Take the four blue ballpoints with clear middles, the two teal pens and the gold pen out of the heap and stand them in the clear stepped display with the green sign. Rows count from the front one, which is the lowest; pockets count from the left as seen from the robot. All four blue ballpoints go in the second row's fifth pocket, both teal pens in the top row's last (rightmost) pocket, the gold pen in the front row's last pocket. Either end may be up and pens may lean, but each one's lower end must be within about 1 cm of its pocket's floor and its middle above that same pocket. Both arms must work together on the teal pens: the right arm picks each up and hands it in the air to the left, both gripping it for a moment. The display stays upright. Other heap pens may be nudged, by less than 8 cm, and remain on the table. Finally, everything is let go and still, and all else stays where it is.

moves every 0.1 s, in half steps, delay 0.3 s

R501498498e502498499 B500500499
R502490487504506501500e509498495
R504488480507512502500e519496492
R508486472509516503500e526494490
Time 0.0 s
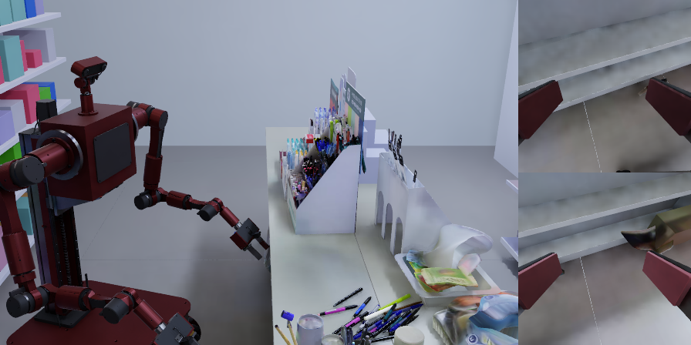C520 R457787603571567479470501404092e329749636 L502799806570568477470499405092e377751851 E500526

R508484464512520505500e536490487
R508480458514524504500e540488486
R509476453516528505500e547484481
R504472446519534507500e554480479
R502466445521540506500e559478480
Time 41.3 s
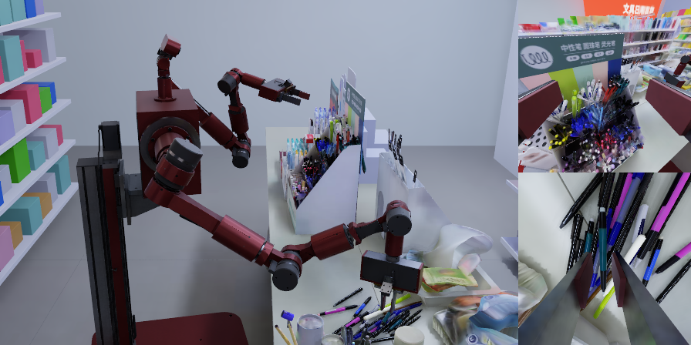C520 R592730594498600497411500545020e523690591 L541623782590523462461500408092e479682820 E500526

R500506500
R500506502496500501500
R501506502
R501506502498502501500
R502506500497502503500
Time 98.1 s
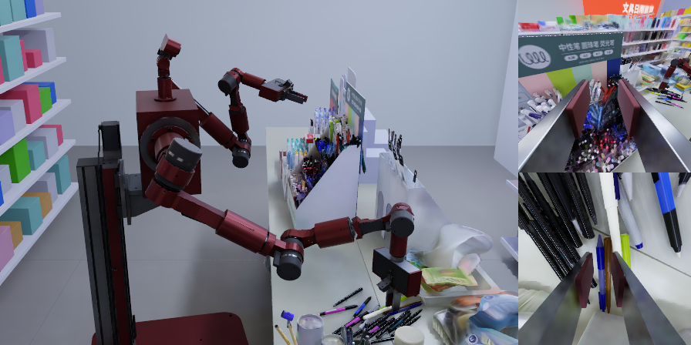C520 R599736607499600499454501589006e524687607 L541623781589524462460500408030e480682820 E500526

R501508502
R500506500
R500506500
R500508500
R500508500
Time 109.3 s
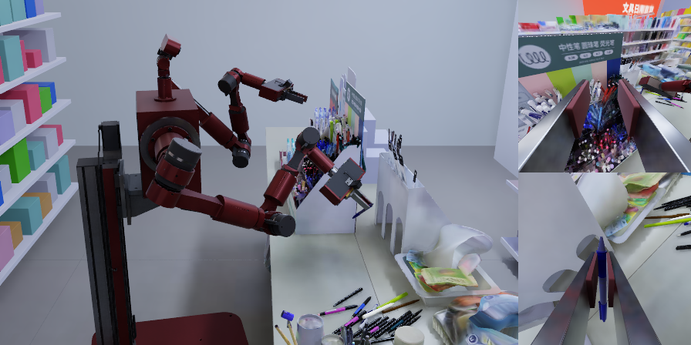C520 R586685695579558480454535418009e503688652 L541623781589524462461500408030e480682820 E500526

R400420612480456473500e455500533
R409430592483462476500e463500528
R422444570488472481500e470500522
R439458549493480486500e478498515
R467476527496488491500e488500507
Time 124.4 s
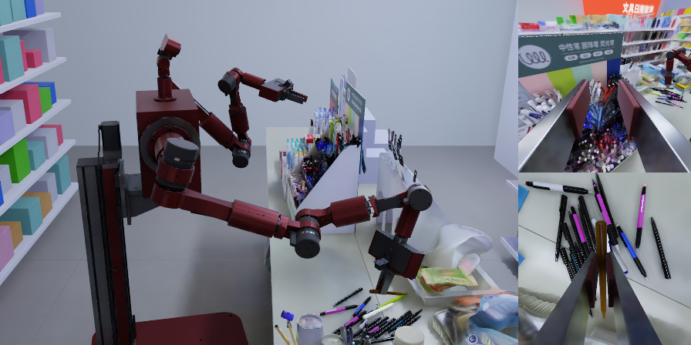C520 R588720601470594483452501588009e534672608 L541623781589524462461500408029e480682820 E500526

R523494507493476488500e492512515
R538486515490466483500e491516522
R546478525485456478500e485520527
R552466543482446473500e481528530
R555456564478434472500e478532534
R554444586472426469500e473534537
R544434613468420470500e470536540
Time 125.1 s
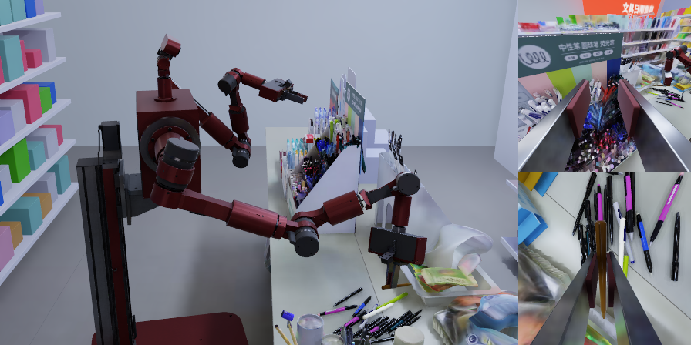C520 R598715607497594465426521563009e531677613 L541623781589524462461500408029e480682820 E500526

R529424642464412469500e466536539
R505422672462408471500e464536539
R478422692458408470500e463534537
R448422708456408467500e463534535
R416424712454408467500e462532532
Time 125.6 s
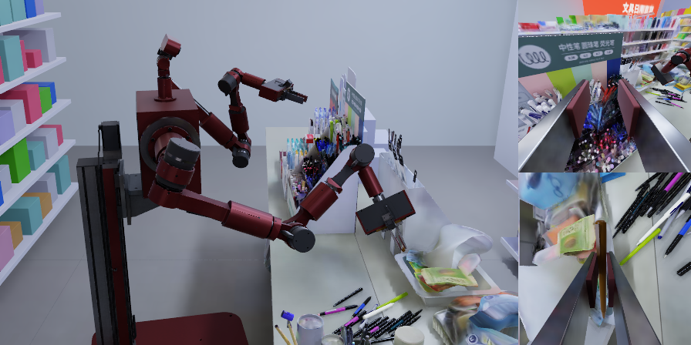C520 R608696640554573459417552482008e523686623 L541623781589524462461500408029e480682820 E500526

R386434710456412467500e462528530
R362444698459418466500e465526529
R349454672463426467500e465522525
R345462647468434468500e470518522
R355472618474446471500e476516517
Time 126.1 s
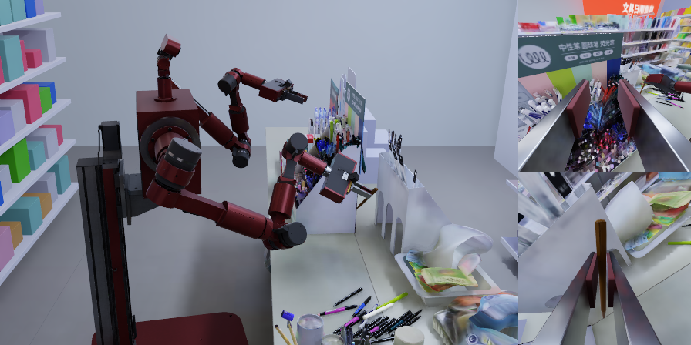C520 R584677696592539501482544412008e514694631 L541623781589524462461500408029e480682820 E500526

R372480589481456477500e478512515
R406486558488468483500e486508507
R443492532492482490500e493504504
R479496512499494498500e497502503
R495500503
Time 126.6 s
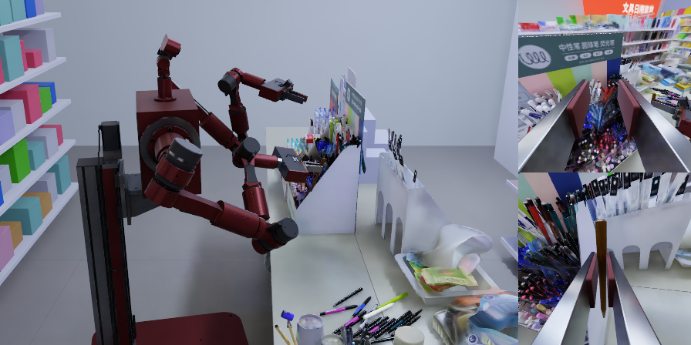C520 R548670725590521539535520408008e507697636 L541623781589524462461500408029e480682820 E500526

hold
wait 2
R494496525496490493500e507496497
R478492579485468478500e520486494
R462492612478452470500e526480494
R467498589483462477500e522484495
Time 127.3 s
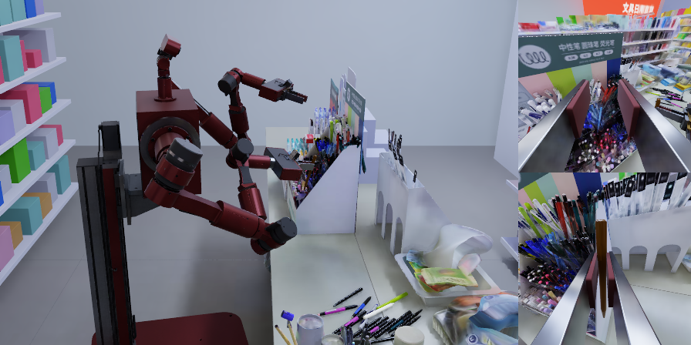C520 R544669729588518544541517411008e507697636 L541623781589524462461500408029e480682820 E500526

R486500536494484490500e508492500
R497498505
hold
hold
hold
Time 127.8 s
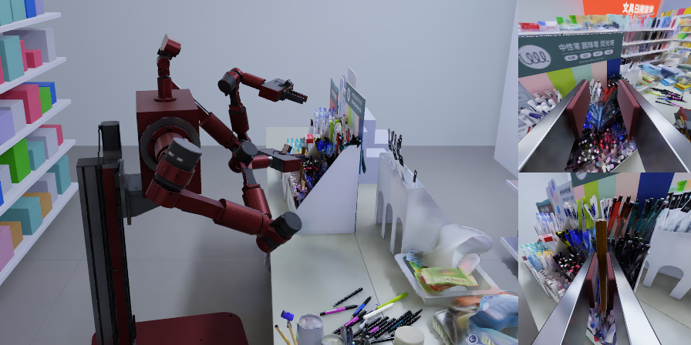C520 R539668745577512563563500423008e510696634 L541623781589524462461500408029e480682820 E500526

R506524501500502500500e493510496
R518582504502506500500e477534476
R521644505502506500500e459558457
R508680500e447566445
R489680493496496501500e447560445
R485626494496494499500e462538460
R492550498e485514484
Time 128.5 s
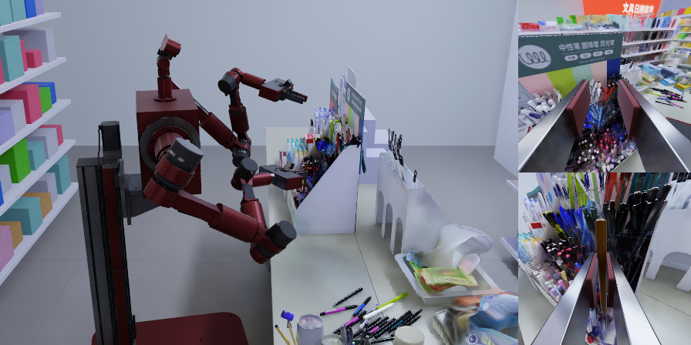C520 R541694746579510561561501421008e504703629 L541623781589524462461500408029e480682820 E500526

R498508500
hold
hold
hold
R500500500500500500514
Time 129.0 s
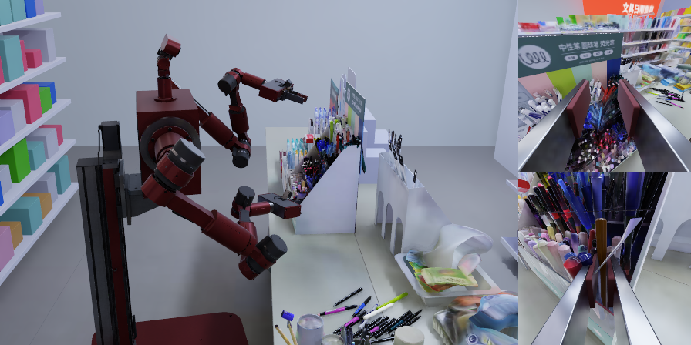C520 R540712745577512562563498422008e498710622 L541623781589524462461500408029e480682820 E500526

R500500500500500500514
Re476514497
Re477514495
R498502500
R500500498
hold
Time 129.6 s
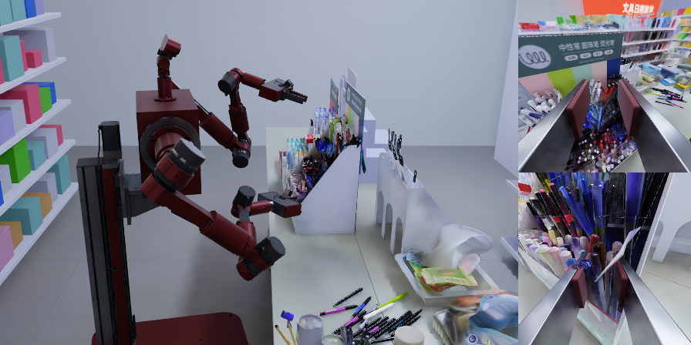C520 R539711746577511563563499423022e496711622 L541623781589524462461500408029e480682820 E500526

R494488499501502502500e490504506
R481456494507512506500e478504526
R467424484514522509500e460506546
R457412474519526515500e448506556
R456420461520528519500e444504557
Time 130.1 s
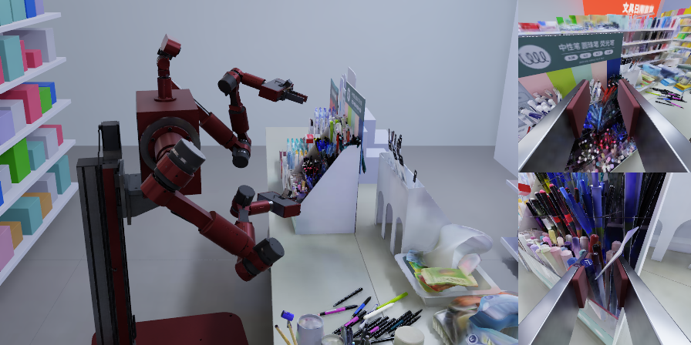C520 R538707745580512559560502420022e493712625 L541623781589524462461500408029e480682820 E500526

R462438460516524518500e450500548
R476462472509516512500e466500531
R491486488505506505500e487500511
R499496498
hold
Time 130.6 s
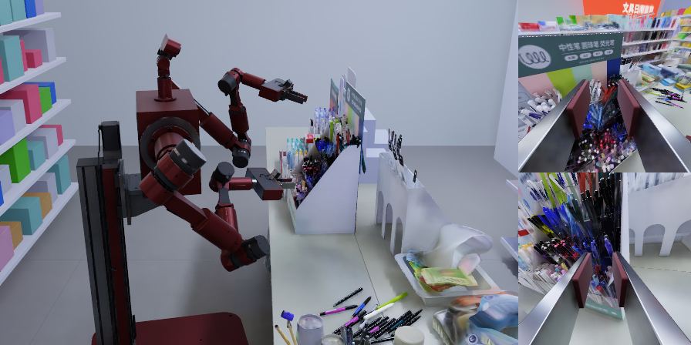C520 R528689736589516543539522411022e483712636 L541623781589524462461500408029e480682820 E500526

hold
hold
R500500498500500500527
R500500500500500500527
R500500500498500500506e475510500
Re476510498
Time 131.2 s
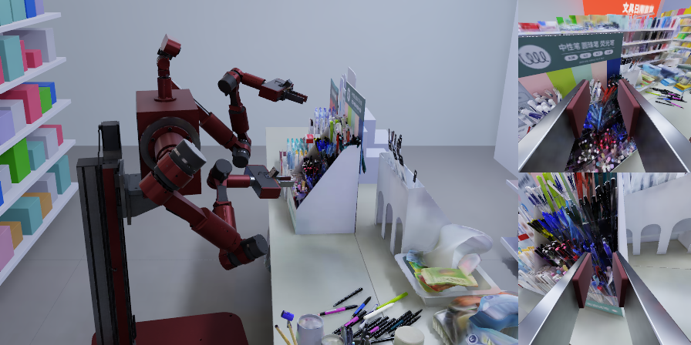C520 R528688736589516543539522411043e482712638 L541623781589524462461500408029e480682820 E500526

hold
hold
hold
hold
R519510488501506504500e499502496
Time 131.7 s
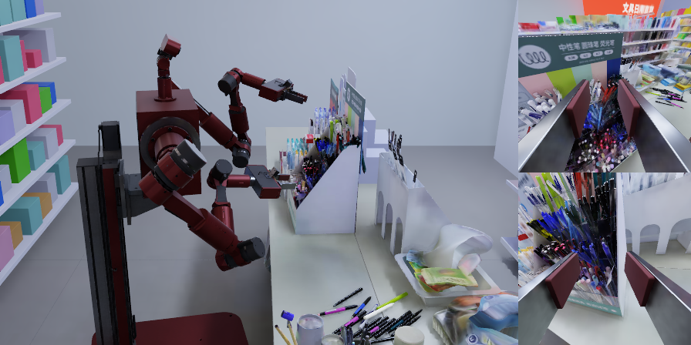C520 R528688736589516542539522410049e480713637 L541623781589524462461500408029e480682820 E500526

R570540448504520517500e512502484
R625574396509540531500e529502466
R665600339515558542500e544500453
R679610287522572548500e553498438
R668612247527584550500e558494429
R637604228534592549500e561488424
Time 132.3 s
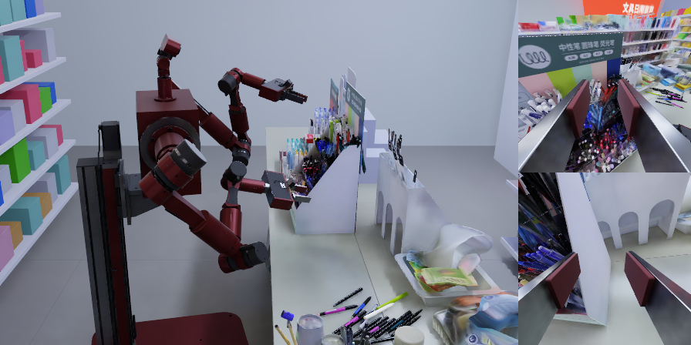C520 R552702715592534519507534406049e485713630 L541623781589524462461500408029e480682820 E500526

R604588220539596544500e562484418
R566564242541592536500e554480420
R536546274538586531500e548478425
R516528319531572524500e540478435
R504514369525554516500e528482451
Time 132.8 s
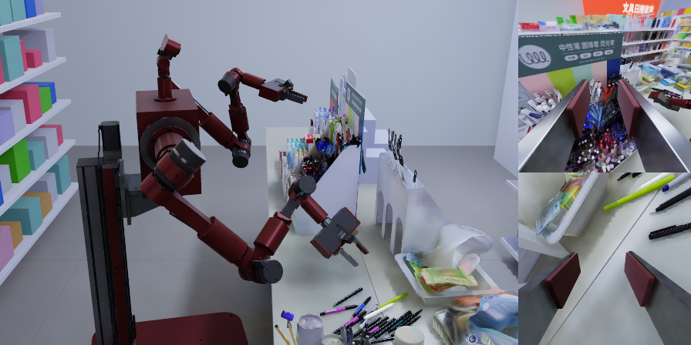C520 R586728645560573469423545455049e500710612 L541623781589524462461500408029e480682820 E500526

R498506428514530509500e515490471
R498504473505510503500e505496489
R501502496
hold
hold
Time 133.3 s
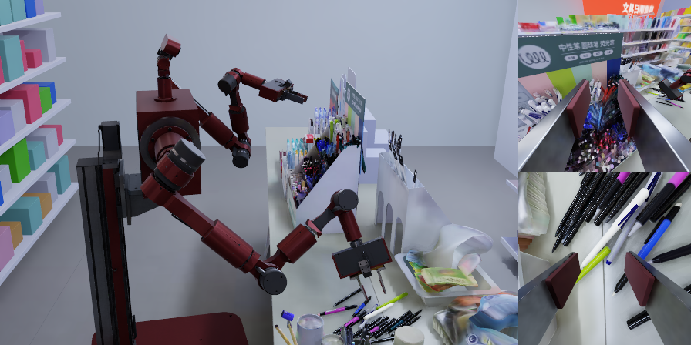C520 R588732615535587464407537500049e507706600 L541623781589524462461500408029e480682820 E500526

hold
R504502491501504502500e506496499
R521502470507516506500e522482495
R539504447517532508500e542464487
R548502433526542512500e554450480
R549500431531548515500e561438477
R545494441536550514500e559434475
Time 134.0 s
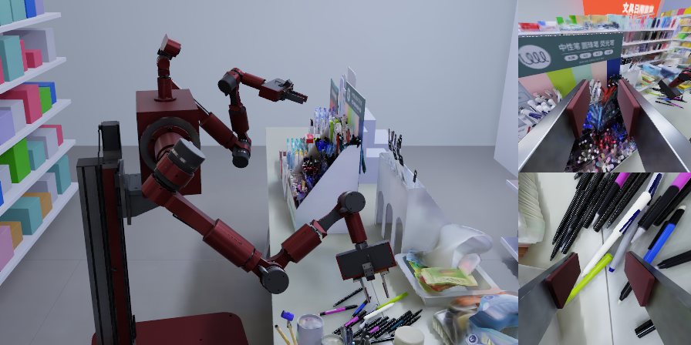C520 R592733609527590466407533514049e512701599 L541623781589524462461500408029e480682820 E500526

R535490455538548515500e555432474
R527486473536540514500e547438476
R519486488528530511500e534448479
R511490496517518506500e519468488
R505494497508506502500e507488496
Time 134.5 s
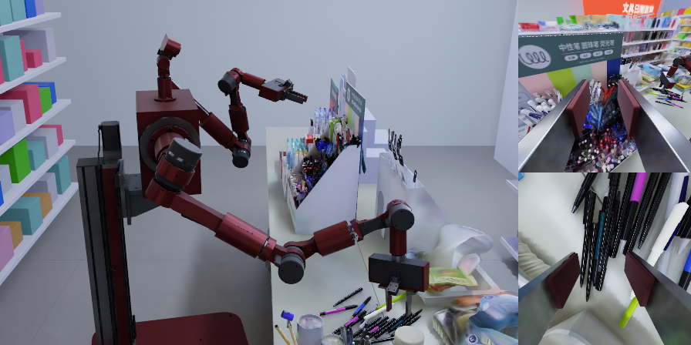C520 R602732596502600491421507560049e525687594 L541623781589524462461500408029e480682820 E500526

hold
hold
hold
hold
R507504506500500500469
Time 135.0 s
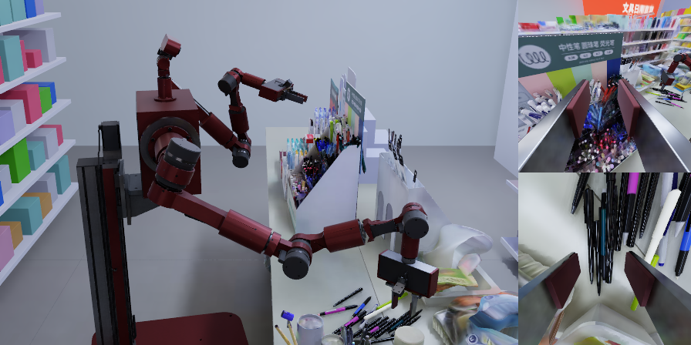C520 R603731595500600499426500567049e529681591 L541623781589524462461500408029e480682820 E500526

R514506511500502500469
R514504509500502500491
R512504509
R512506509
R510504509
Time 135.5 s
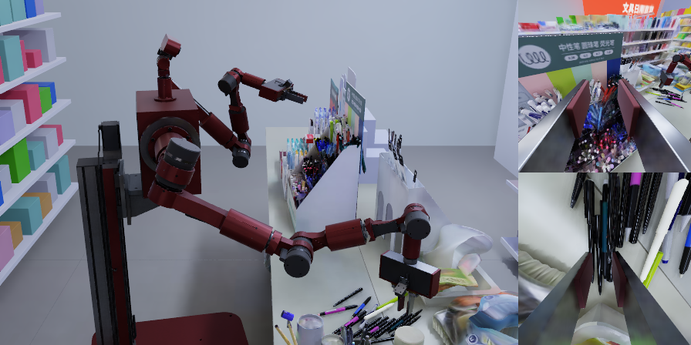C520 R605732596500600500426500568019e530680592 L541623781589524462461500408029e480682820 E500526

R509502506
R509504506
R507504506500502500500
R507502506
R507502506
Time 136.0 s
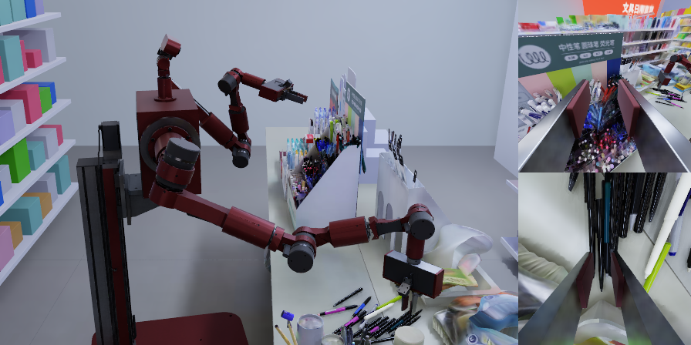C520 R608733598500600500427500568018e532677594 L541623781589524462461500408029e480682820 E500526

R505502505
R505502505
R503502503e501496513
R501502502e499498514
R499506504
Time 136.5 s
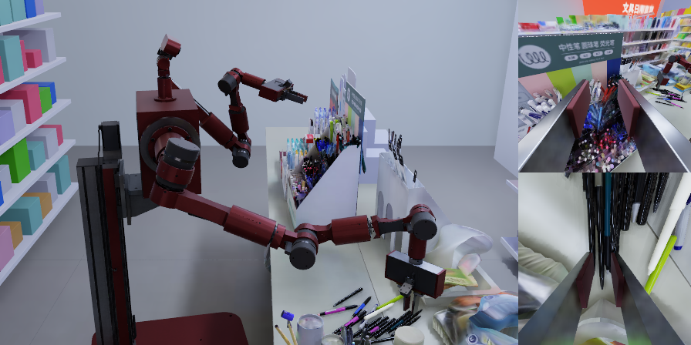C520 R610734600499600500427500568018e533676595 L541623781589524462461500408029e480682820 E500526

R499506504
R499506506
R501506506
R501506504
R499504504
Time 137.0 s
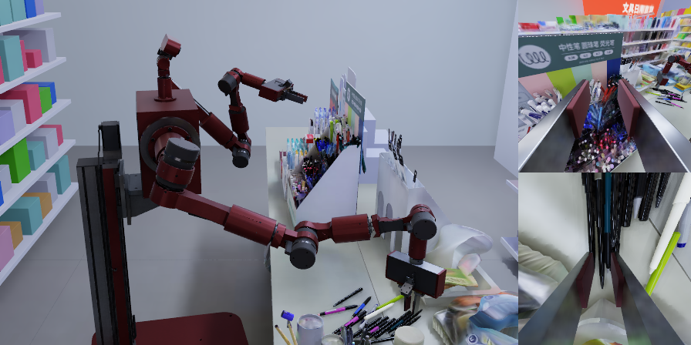C520 R610734601500600499427500569018e533675597 L541623781589524462461500408029e480682820 E500526

R499504504
R500504502
hold
hold
hold
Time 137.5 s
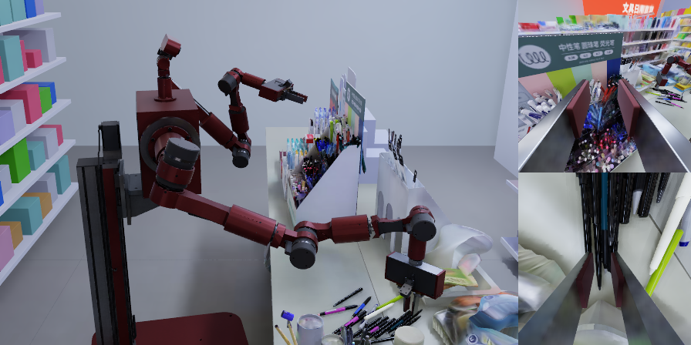C520 R610736602500600499427500568018e533676597 L541623781589524462461500408029e480682820 E500526

hold
R500502502500500500489
R500506502500500500489
R500508502
R498508501
R498506501
R500506502
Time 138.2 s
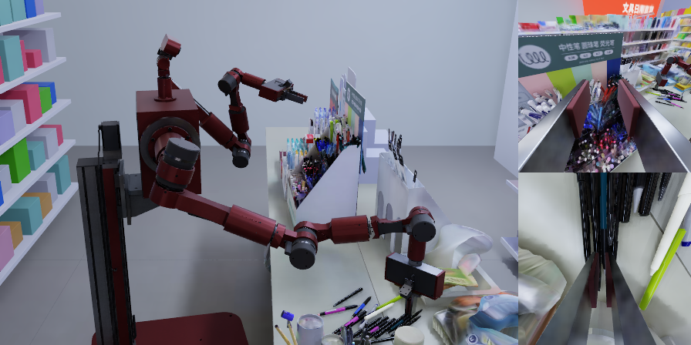C520 R610737602500600499427500568006e533676598 L541623781589524462461500408029e480682820 E500526

R500506502
R497506503
R497506503
R500506502
R500508500
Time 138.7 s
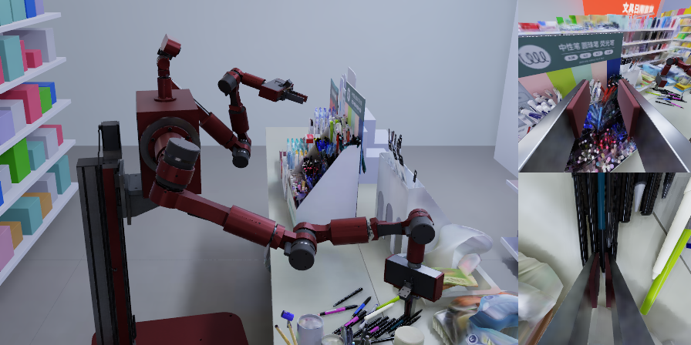C520 R609739602499600499427500568006e532677598 L541623781589524462461500408029e480682820 E500526

R500508500
R500504500
hold
hold
hold
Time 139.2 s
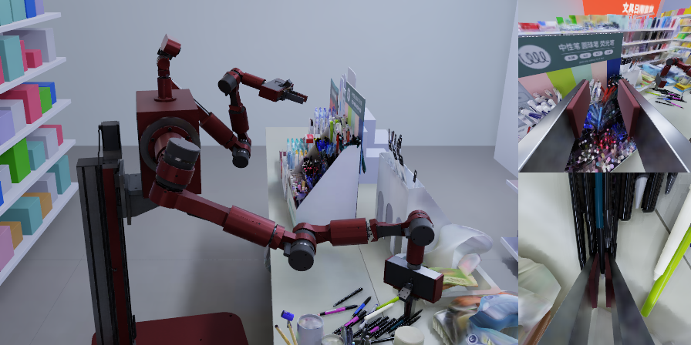C520 R610739603500600500427500568006e532677598 L541623781589524462460500408029e480682820 E500526

hold
R500502500
R500504500
hold
hold
hold
hold
R500502500
R500504500
R500504498
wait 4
R500502500498500500533
R500502500498500500533
R498502500500500502511 B500500506
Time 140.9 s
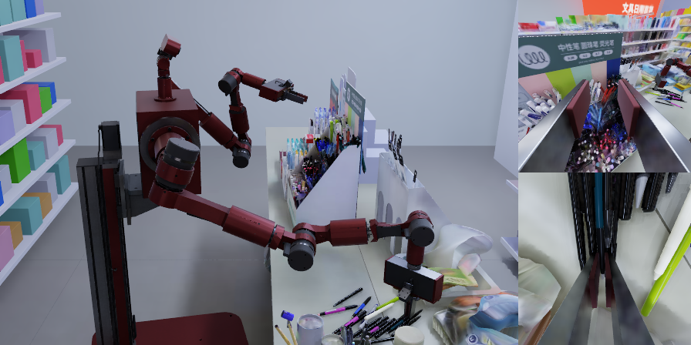C520 R610739603500600500427500569006e532677598 L541623780589524461460500408029e480682820 E500526

R500500500500500500500 B500500500
R500500500500500500500
R491510502
hold
hold
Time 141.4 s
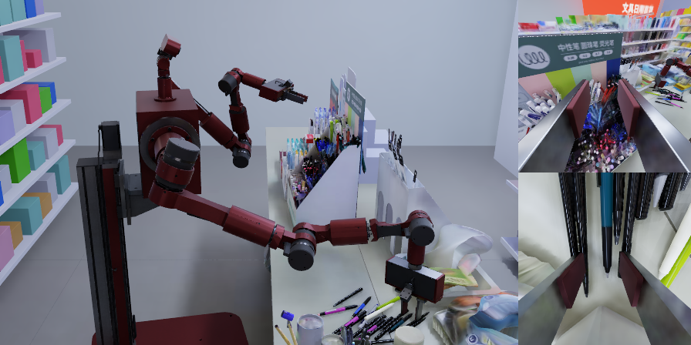C520 R611739602502600499427502569038e532677598 L541623780589524461460500408029e480682820 E500526

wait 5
R496496499
R495490497
R495488497
R495486495
R497488497
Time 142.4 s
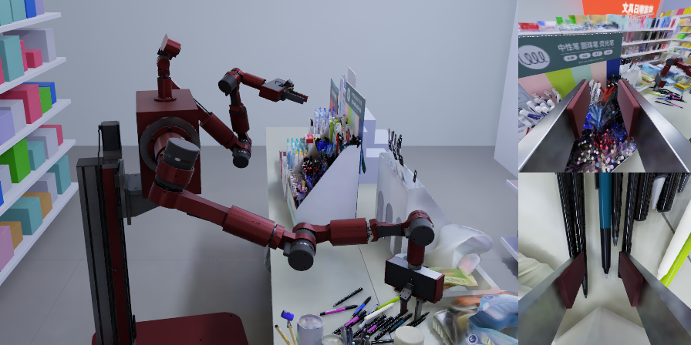C520 R610739602500600499427501569038e532677598 L541623780589524461460500408029e480682820 E500526

R496490501
R499496504
R499502506
R499502506
R501502506
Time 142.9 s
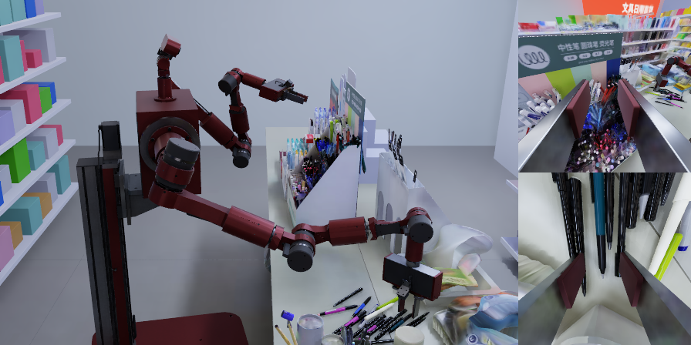C520 R609737602500600499428501569038e531678598 L541623780589524461460500408029e480682820 E500526

R501502506
hold
hold
hold
hold
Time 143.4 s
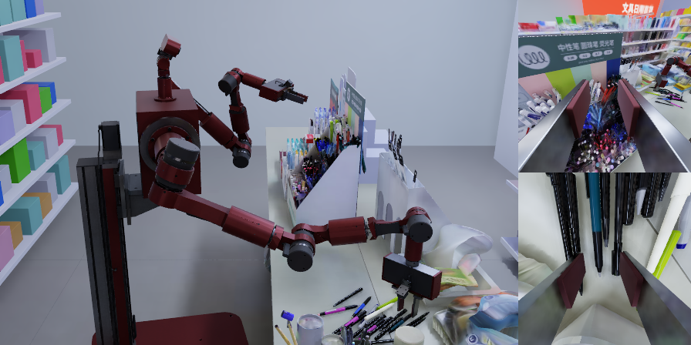C520 R608737603500600499427500569038e531678598 L541623780589524461460500408029e480682820 E500526

R500502498500500500478
R501504494500500500478
R501506494500500500494
R503506497
R503506497
R501506494
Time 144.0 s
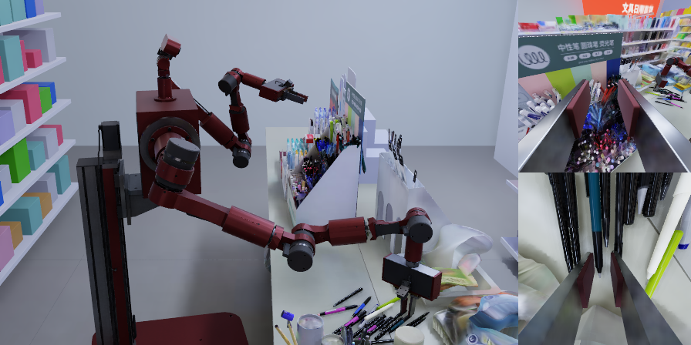C520 R609738603500600499427500569017e531678598 L541623780589524461460500408029e480682820 E500526

R501504496
R503504497
R503504497
R501504496
R500504498
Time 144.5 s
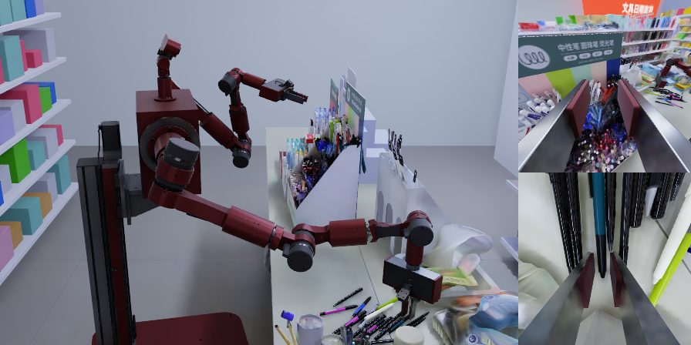C520 R609740602500600499428500569017e531678598 L541623780589524461460500408029e480682820 E500526

R500506500
R500506500
R500504500
hold
hold
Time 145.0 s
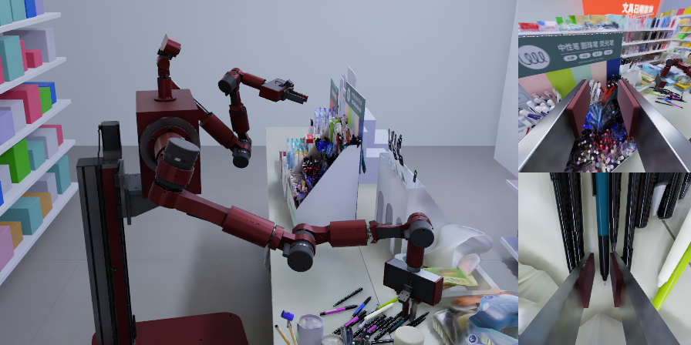C520 R609741601500600499428501569017e532678597 L541623780589524461460500408029e480682820 E500526

hold
hold
R500502500500500500489
R500502500500500500489
hold
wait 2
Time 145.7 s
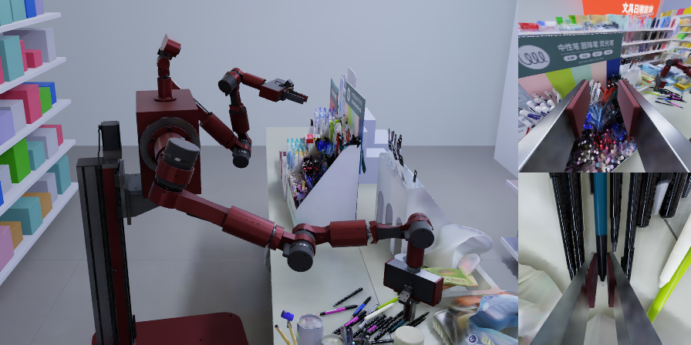C520 R610741601500600499428501569009e532678597 L541623780589524461460500408029e480682820 E500526

hold
R498470491e503494495
R487406475e505490487
R471366465e506488481
R471392473e506490485
R486454489e502496492
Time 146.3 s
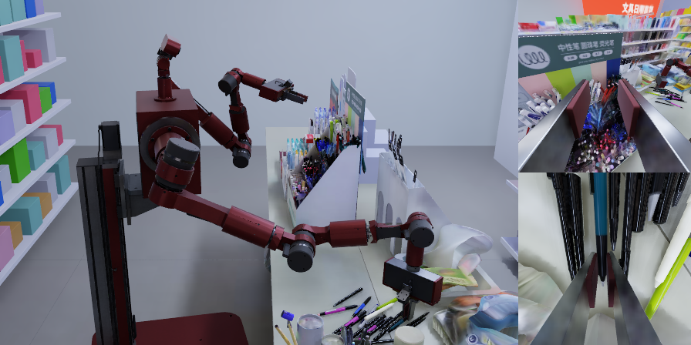C520 R608733599499600499427500569009e532677596 L541623780589524461460500408029e480682820 E500526

R498492498
hold
hold
hold
L505502487498502500500e500506492
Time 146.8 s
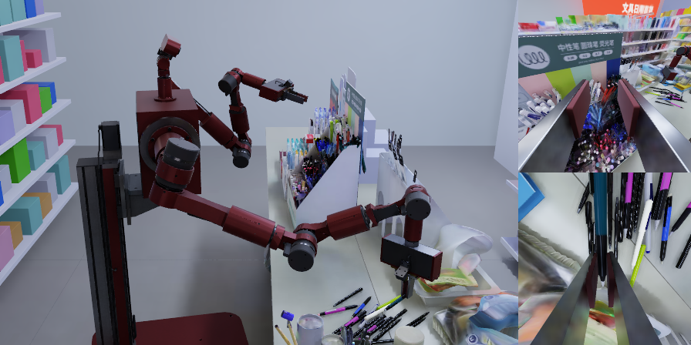C520 R605718595500600499428501569009e533676594 L541623780589524461460500408029e480683818 E500526

L521508453494508501500e501516467
L539512409485514501500e502530437
L550514370480520499500e498540411
L549514341476524498500e493544390
L543508321472524498500e488542376
L534500311472522496500e481534370
L519490311473522494500e476526371
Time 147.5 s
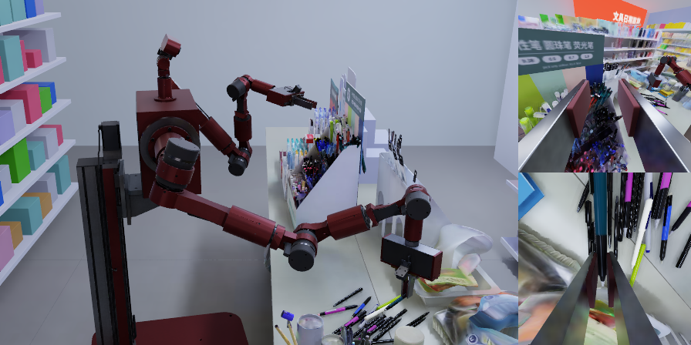C520 R605718596500600499427501569009e533676594 L551625755583517447448487415029e479689802 E500526

L505482329477520493500e473516385
L494474357479514491500e474508401
L491474389483510492500e477504423
L492482439491506496500e488500456
L495492476e496498483
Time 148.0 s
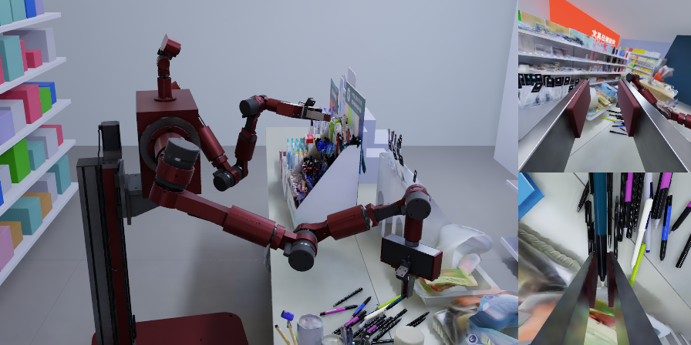C520 R605718596500600499427501569009e533676594 L556621708572497431433473431029e474695773 E500526

L499498496
hold
hold
hold
R501500502e500500500
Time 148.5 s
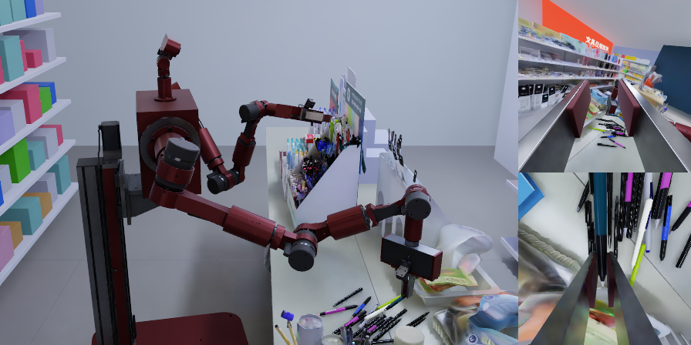C520 R605718596500600499427501569009e533676594 L554619699570493429430471435029e472695765 E500526

R504496507502494499500e500500502
R507492514503486495500e497504503
R510488521502482490500e496506507
R512486527503476488500e496508509
R515482534505470489500e496506509
R515476540504466484500e495506511
R516470547503462480500e493512513
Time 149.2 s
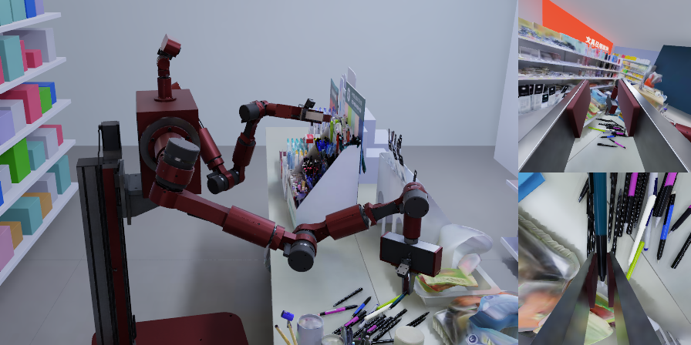C520 R607716600505600502419503558009e532677595 L554619699570493429430471435029e472695765 E500526

R516468553503456480500e494510515
R516464557503452478500e494510517
R510458562502450476500e492514519
R507454567500448473500e490514518
R504450573497444469500e489516520
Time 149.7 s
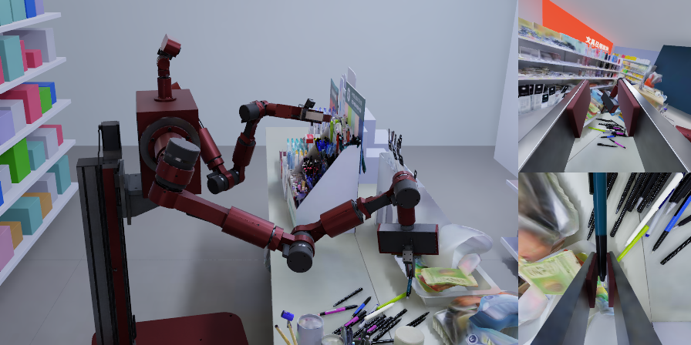C520 R611708613521597510404518522009e530680599 L554619699570493429430471435029e472695765 E500526

R499446574496444466500e487516520
R495442577496442464500e487516520
R488440577494440464500e487514520
R480436579491442461500e487514522
R473436580489442458500e485516521
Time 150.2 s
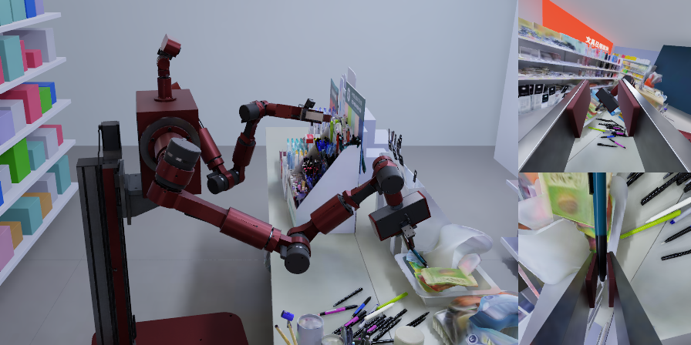C520 R611694632540588525416546470009e528684604 L554619699570493429430471435029e472695765 E500526

R467436581488442456500e484516523
R460434577488444456500e485516521
R454434576486446454500e485514521
R448434574487446452500e485514521
R443438569486450454500e485514521
